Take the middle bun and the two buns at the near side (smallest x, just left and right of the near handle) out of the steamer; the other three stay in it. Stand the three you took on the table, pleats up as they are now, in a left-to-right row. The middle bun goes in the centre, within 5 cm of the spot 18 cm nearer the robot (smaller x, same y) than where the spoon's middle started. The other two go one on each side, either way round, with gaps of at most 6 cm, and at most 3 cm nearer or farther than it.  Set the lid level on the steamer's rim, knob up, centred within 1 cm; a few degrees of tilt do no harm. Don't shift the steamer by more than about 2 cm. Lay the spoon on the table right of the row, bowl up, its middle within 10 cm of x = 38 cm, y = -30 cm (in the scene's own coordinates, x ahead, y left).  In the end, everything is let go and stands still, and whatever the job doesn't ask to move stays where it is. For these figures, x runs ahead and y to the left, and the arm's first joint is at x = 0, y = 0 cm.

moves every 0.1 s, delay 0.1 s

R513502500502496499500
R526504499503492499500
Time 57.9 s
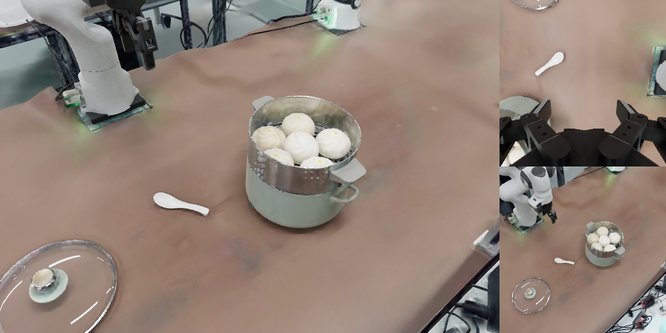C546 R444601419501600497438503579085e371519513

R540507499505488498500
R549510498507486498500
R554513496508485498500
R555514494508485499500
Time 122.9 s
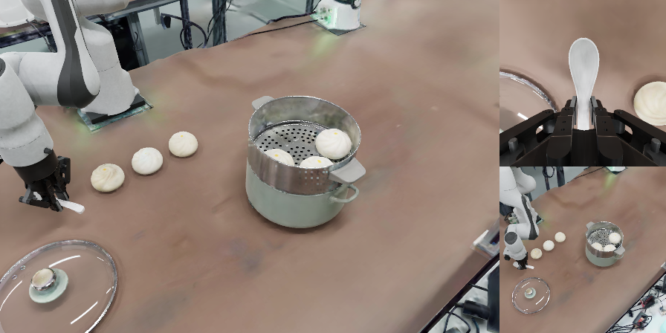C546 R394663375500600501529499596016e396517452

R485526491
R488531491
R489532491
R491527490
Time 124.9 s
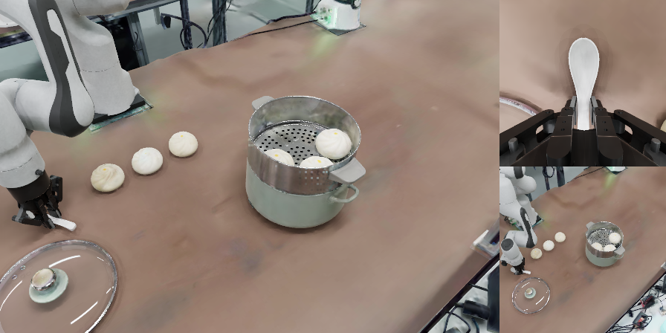C546 R389677372500600500529500596016e396524440

hold
R500498501
R500498501
R500498501
R500498501
R500498501
R500498501
R501498501
R500498501
R500497501500500500530
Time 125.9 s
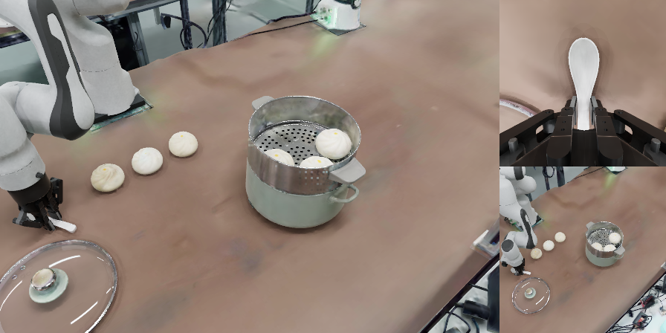C546 R389678372500600500530500596016e397525439

R500497501500500500530
R501482501500500500530
R501467501500500500520
R504452493500499500511
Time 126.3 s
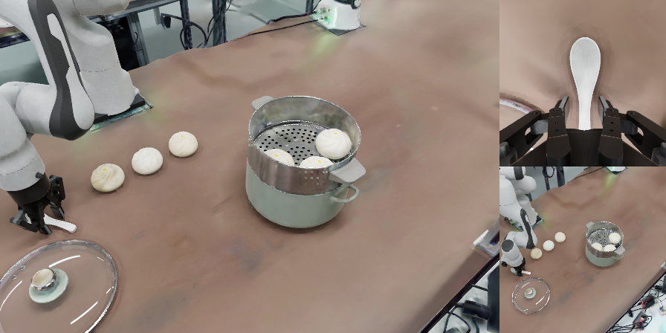C546 R389677371500600500529500596046e396524440

R507439487501497500500
R511443477501496501508
R514454471501495501505
R515469468501495502510
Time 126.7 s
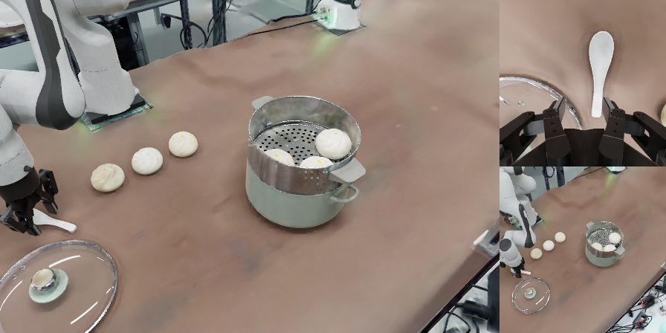C546 R392663362502600499525501597054e396521444

R514480467502494502506
R513487465502493503510
R512491462503493503505
R511493459503492503510
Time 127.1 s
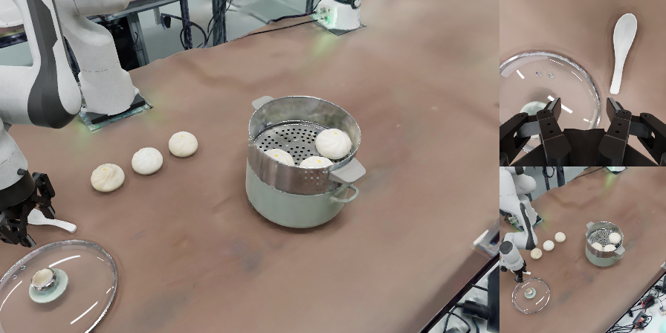C546 R398658351502600498519501598064e398523443

R511493458503492503506
R511493457502492503510
R510492459502492503506
R506493471502494503505
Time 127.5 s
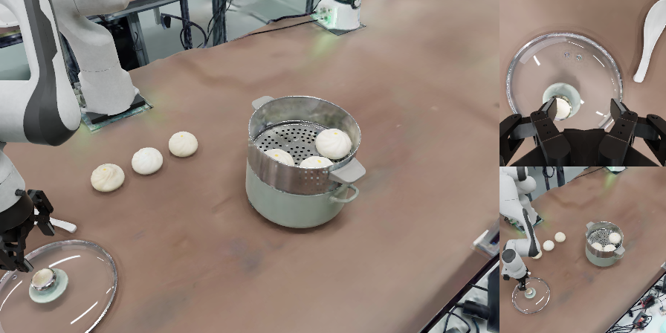C546 R403657338503600498512501599074e400527436

R504500477502495503500
R502506483502496503500
R501509486502496503500
R500507490502497503500
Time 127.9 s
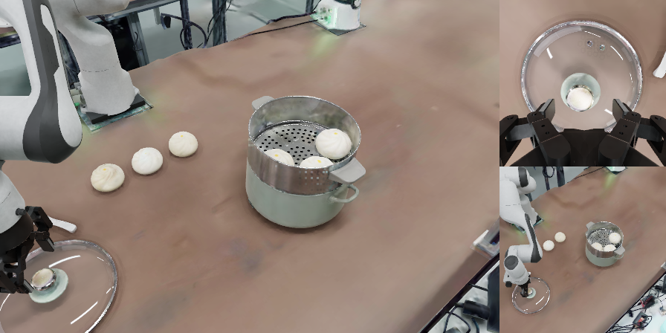C546 R405660330502600499507501600075e401533430

R498506494502498503500
R497504498502499502500
R496502500
R497501501
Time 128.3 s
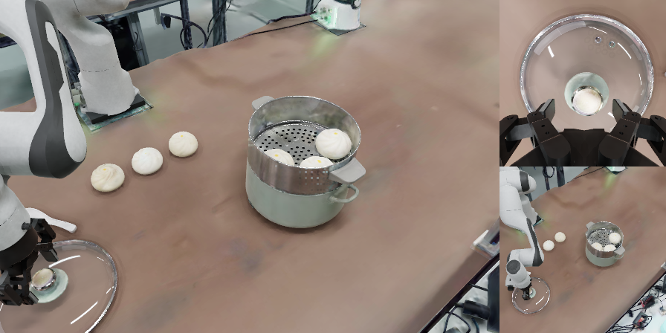C546 R406664329502600500507500600075e402535427

R497501501
R497501500
R497501500
R497498499
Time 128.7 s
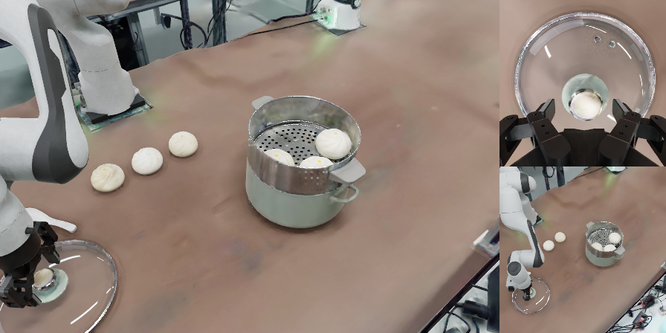C546 R406666330501600501507499600075e402537426

R497496499
R497494498
R497492498
R497492499
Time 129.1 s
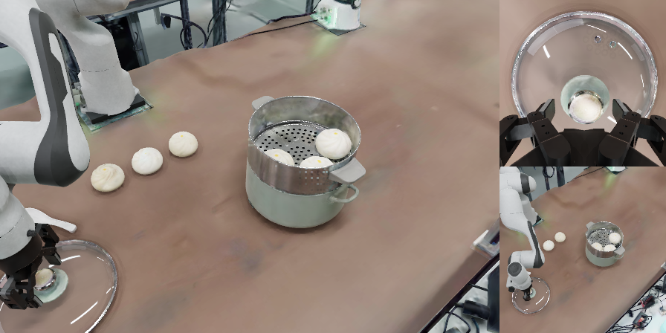C546 R405667329501600501507499600075e402537425

R497492499
R497493500
R498494501
R498495502
R498495503
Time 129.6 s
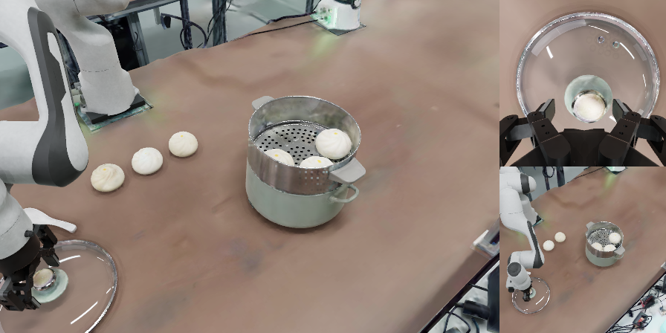C546 R405666329501600500506500600075e402537425

R498495504
R499496504
R499496504
R499497504
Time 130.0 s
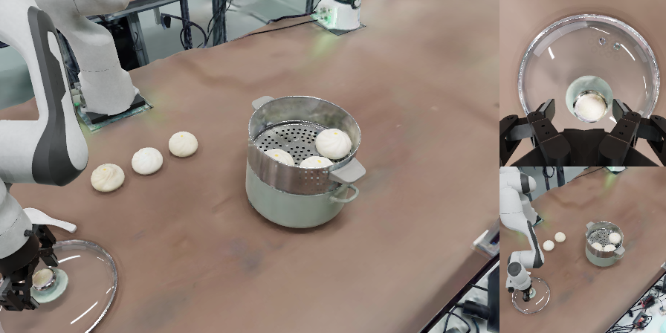C546 R405665328500600500506500600075e402537426

R499499505
R499500505
R500500504
R500500503
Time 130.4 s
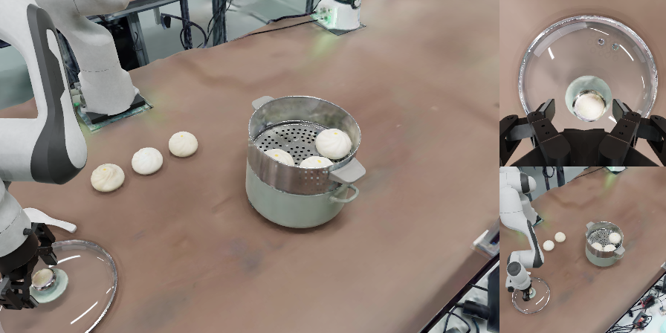C546 R405665329500600500506500600075e402536426

R500500502
hold
hold
hold
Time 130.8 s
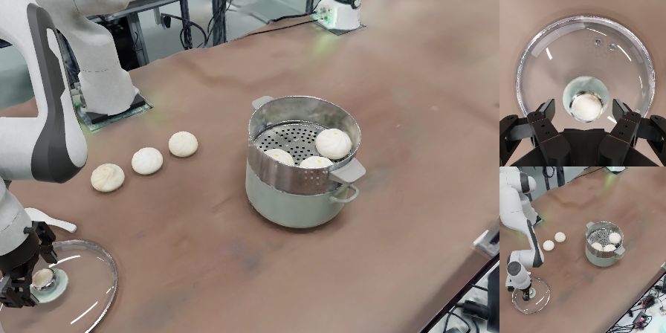C546 R405665330500600501506499600075e402536426

hold
R500500499500500501460
R500500499500500501460
R501500499500500500460
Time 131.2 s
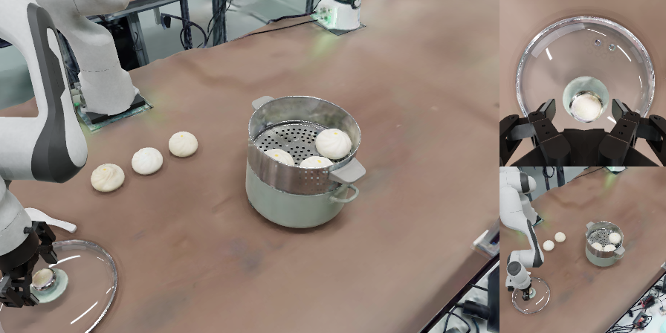C546 R405665330500600501506499600058e402536426

R501500499500499500460
R501499498499499500460
R501500498499499500460
R501489498499499500460
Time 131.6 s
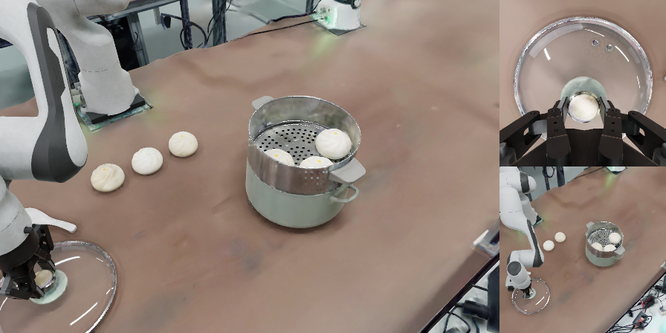C546 R405665330500600501506499600041e402536426

R501479498499500500460
R501462498
R500447499
R499453499
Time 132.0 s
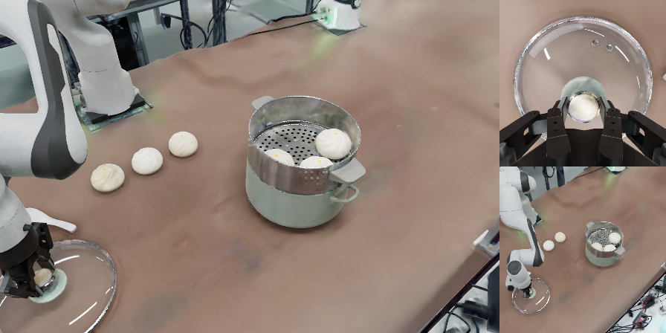C546 R405660330500600501506499600041e402534428

R499465499
R499480500
R499492500
R499497501
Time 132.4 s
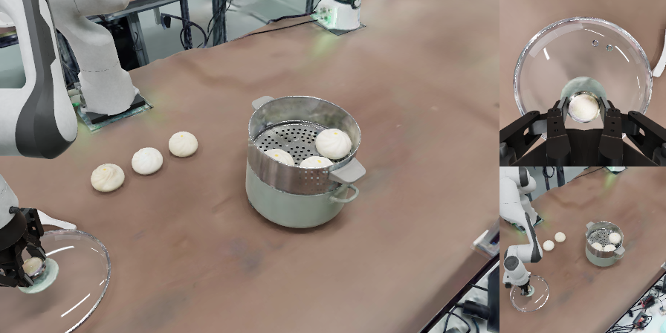C546 R405652329500600500506500600041e401531432

R499497500
R499496499
R500495498
R500495499
R501496499
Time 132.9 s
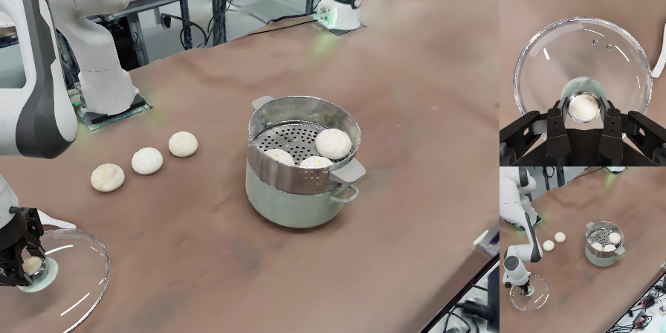C546 R405652330500600500506500600041e401531432

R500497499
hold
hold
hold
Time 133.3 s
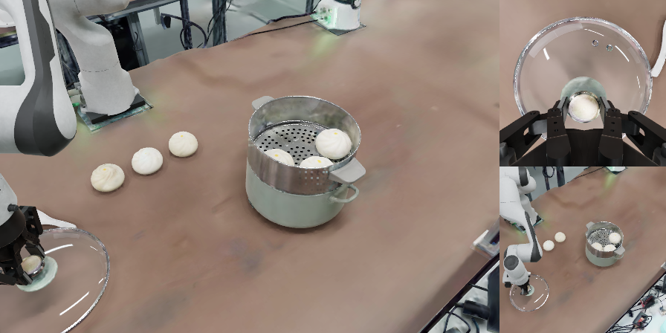C546 R405651330500600500506500600041e402530433

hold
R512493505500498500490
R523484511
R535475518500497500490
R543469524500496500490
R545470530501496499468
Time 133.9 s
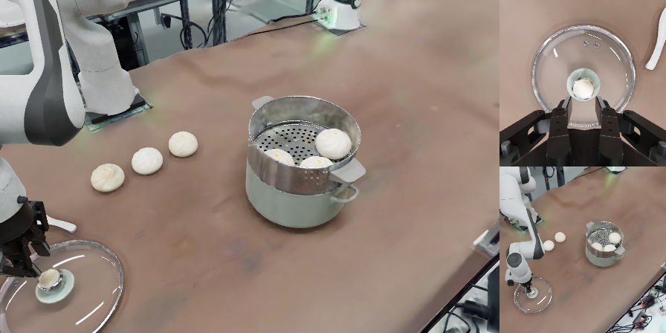C546 R413644331499600499504501600018e403527437

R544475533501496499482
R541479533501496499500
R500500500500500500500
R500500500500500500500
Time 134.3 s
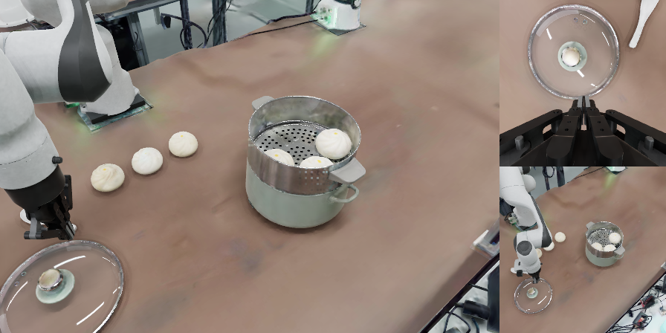C546 R425633338500600499500501600001e404522444

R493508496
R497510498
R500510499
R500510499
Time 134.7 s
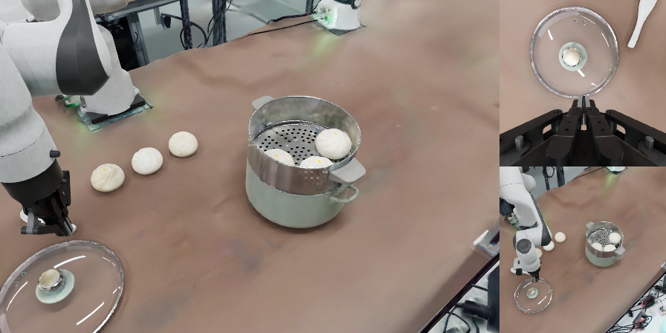C546 R423633337500600498501502600001e404522445

R495519497501496500540
R489527494501493500540
R482538491501489500540
R478545487501487499540
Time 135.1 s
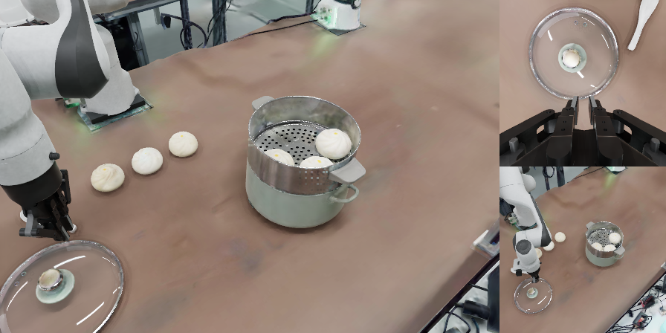C546 R421636337499600500497500600027e403523443

R477549485501486499540
R478549484500486498539
R481548482500486498526
R484545481500486498514
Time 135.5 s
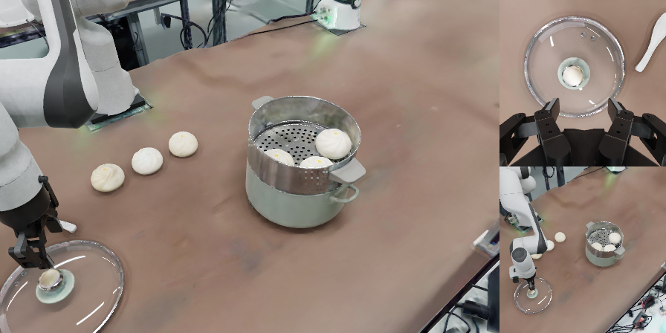C546 R412647335498600501484498599076e403527437

R491534483499490497500
R495533484499492497500
R498531486499494497500
R499530487499494497500
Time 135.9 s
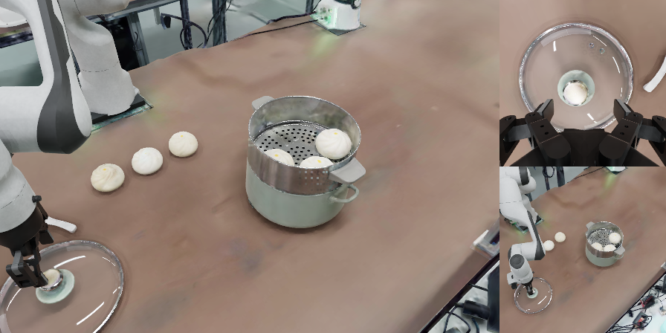C546 R408655333497600502475498597078e402531432

R500528488499495497500
R501526488499497497500
R502524489499498497500
R503522490499499497500
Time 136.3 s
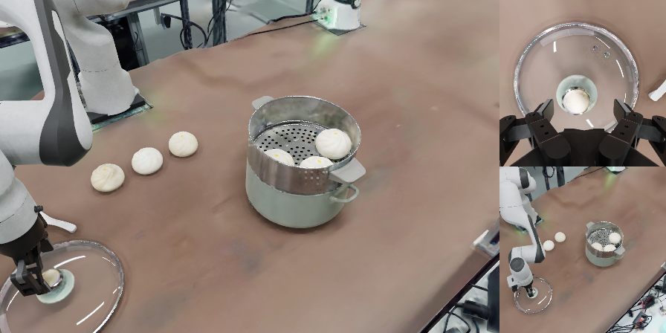C546 R407661332497600502472497596078e402533429

R504521491498499497500
R504521491498499497500
R504521491498499496500
R504520492499499496500
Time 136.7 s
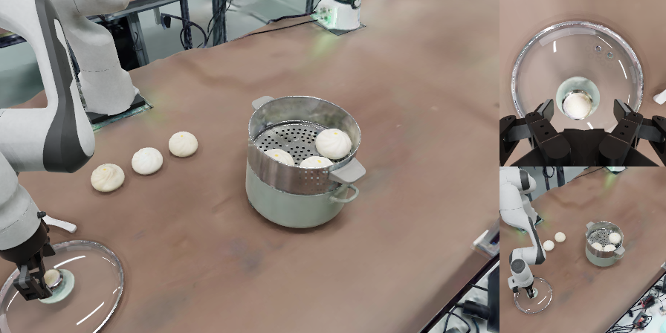C546 R407664332497600502472497596078e402535428

R503517492499499496500
R503514492499499496500
R504512491499499496500
R504511491498499496500
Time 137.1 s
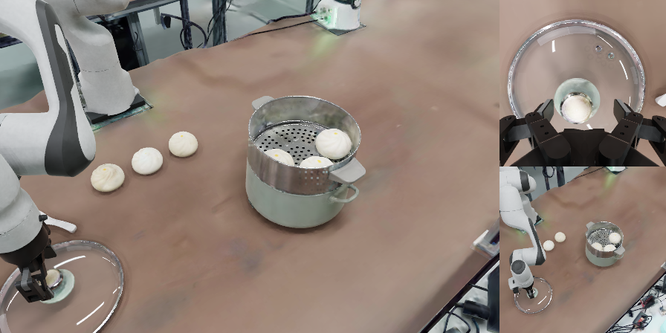C546 R407665332497600502472497596078e402536427

R505511492499499497500
R503511493
R502508495
R501505497
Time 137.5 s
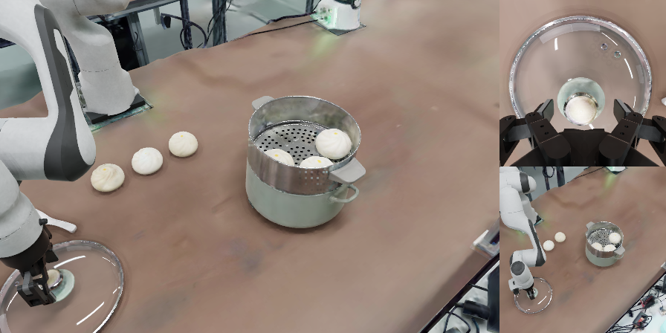C546 R408667330499600502471498596078e402537426

hold
R500498500
R500496501
R500497502
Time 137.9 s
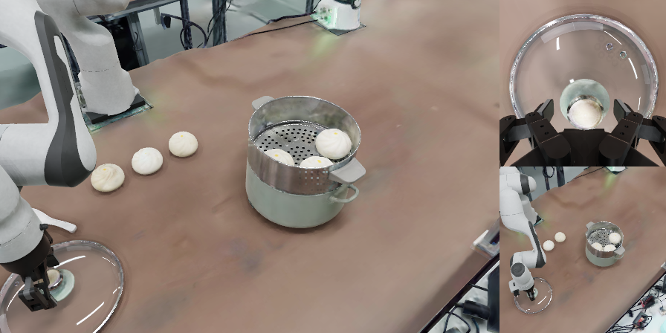C546 R408668330500600501471499596078e402538425

R500497502
R500498503
R500498503
R500498503
R500498503
R500498503
R500494503500500500494
R501491504500500500494
R501489505500500500488
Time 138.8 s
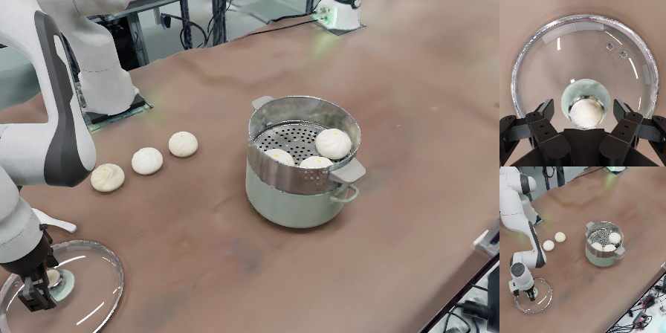C546 R408667329500600501471499596072e402538425

R501487506500500500494
R500490507501500500494
R500493509
R500496509
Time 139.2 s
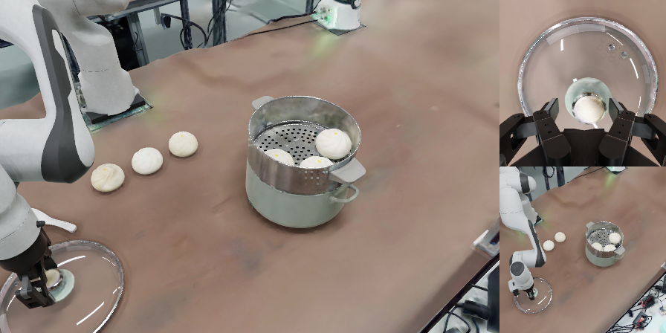C546 R408665329500600500471500596066e402537426

R500498509
R500498508
R500498508
R500498507
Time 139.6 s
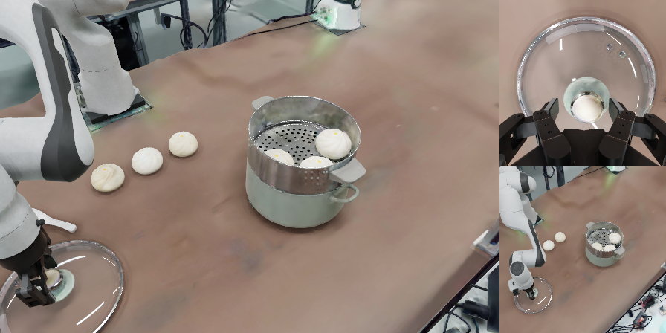C546 R408665329500600501471499596066e402536426

R500497505
R500498503
hold
hold
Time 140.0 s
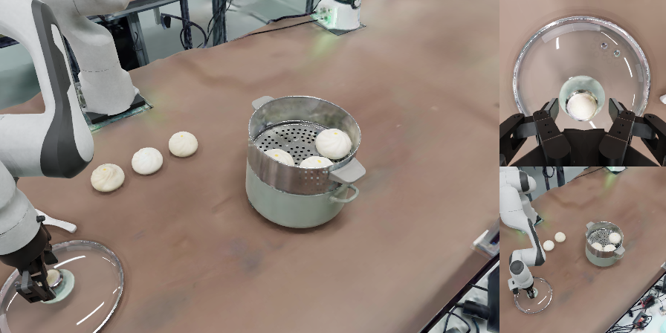C546 R408664331500600501471499596066e402535427

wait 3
R499501499
R499501499
R499501499
R499501499
R499501499
R498503497500500500494
R498504495500500500494
R498504495500500500489
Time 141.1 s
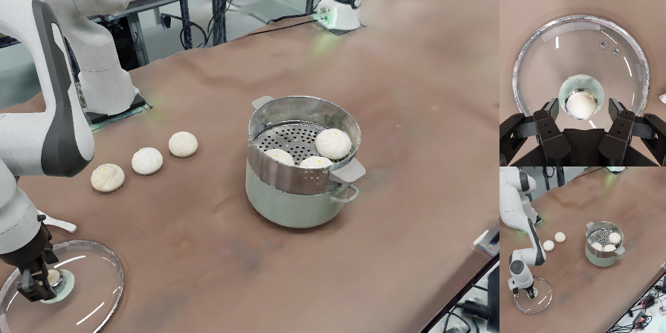C546 R408664331500600501471499596059e402535427

R498504495500500500494
R498504495500500500460
R498504495500500500460
R498504495500500500460
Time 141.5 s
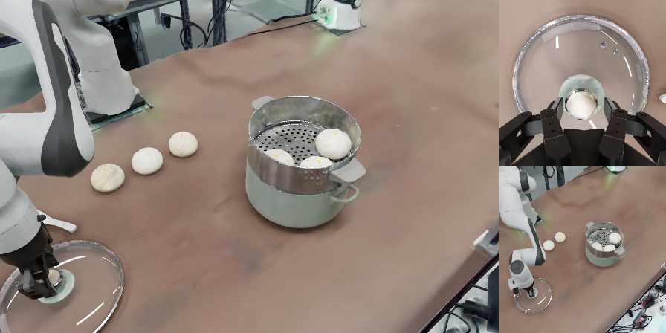C546 R408664331500600501471499596041e402535427

R498504496500500500460
R498504496500500500460
R498504496500500500460
R498494496
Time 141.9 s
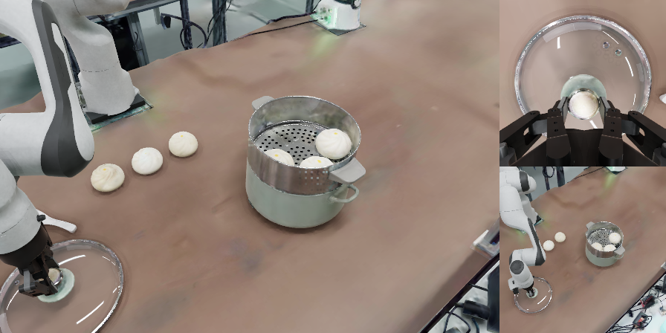C546 R408664331500600501471499596041e402535427

R498485496
R498470496
R499456497
R501457497
R502462500
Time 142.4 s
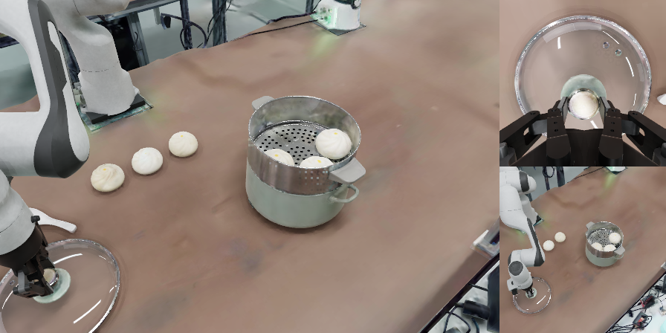C546 R407660329500600502471498596041e401535427

R503469503
R503475506
R503477506
R503477506
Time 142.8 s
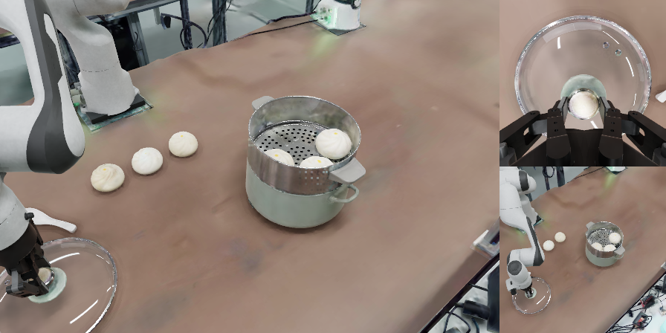C546 R407658328500600502471498596041e401534428

R503478506
R502481505
R502487505
R501494505
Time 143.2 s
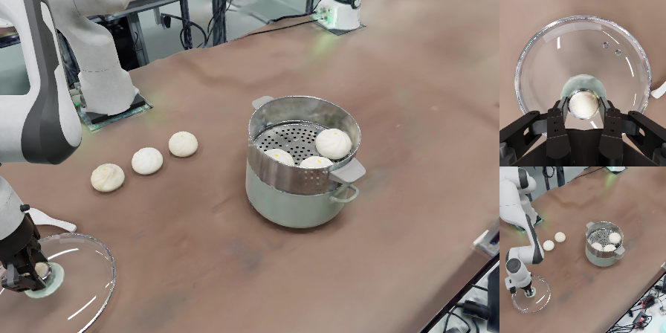C546 R407652329501600501471499596041e401532431

R501501503
R500504501
R500504498
R500503496
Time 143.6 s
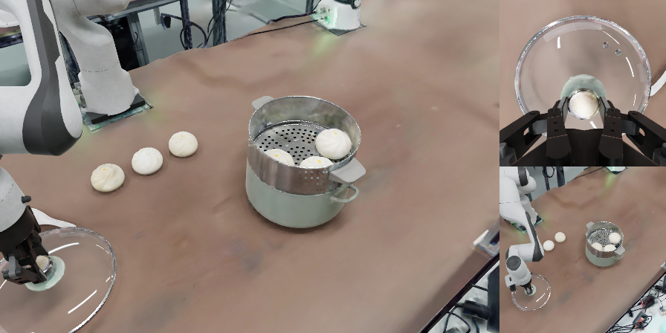C546 R408652331500600502470498595041e401531432

R500502494
R500502494
R500502495
R500502495
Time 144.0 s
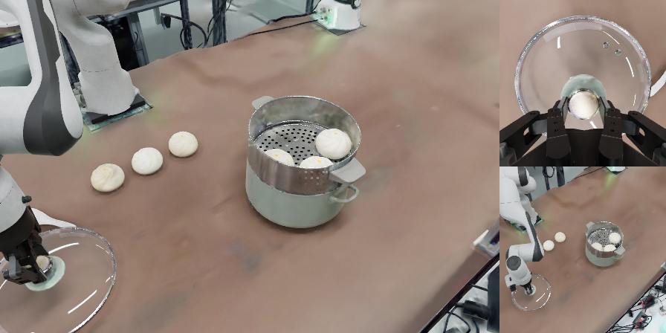C546 R408652331500600502470499595041e401531432

R500502496
R500502497
R500502497
R511494503
